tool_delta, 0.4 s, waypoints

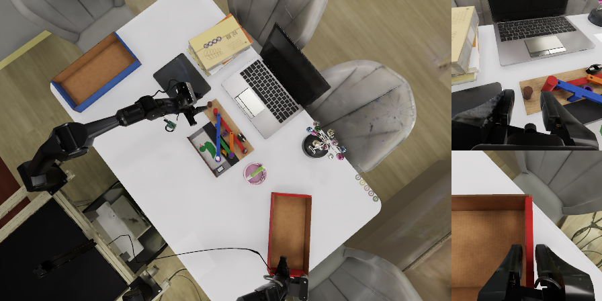R 226 1008 -370, 45 89 -3, -7 0 -100, 15. L -93 987 267, 73 63 26, 34 0 -94, 32. Camera 1063, 0 100 9, 100 0 0

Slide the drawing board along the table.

R506491486502503501520 L500500500500500500499
